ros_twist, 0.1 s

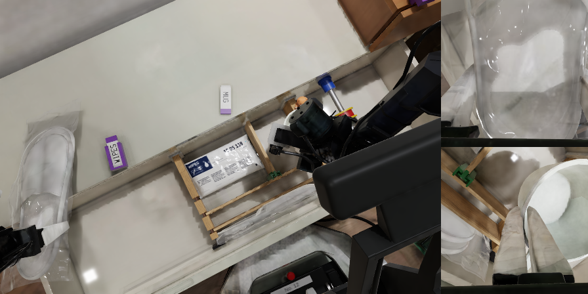R 316 -107 -17, 25 6 -97, 77 -61 17, 6. L 348 425 124, 16 -34 -93, -19 -93 31, 86. Camera 251 119 762, 17 -7 -98, -40 -92 0

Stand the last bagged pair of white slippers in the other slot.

right_twist: {linear: {x: 0.021, y: 0.028, z: -0.055}, angular: {x: -0.02, y: 0.01, z: -0.01}}
right_gripper: {position: 0.000}
left_twist: {linear: {x: -0.056, y: -0.078, z: 0.052}, angular: {x: -0.18, y: 0.23, z: -0.12}}
left_gripper: {position: 0.046}
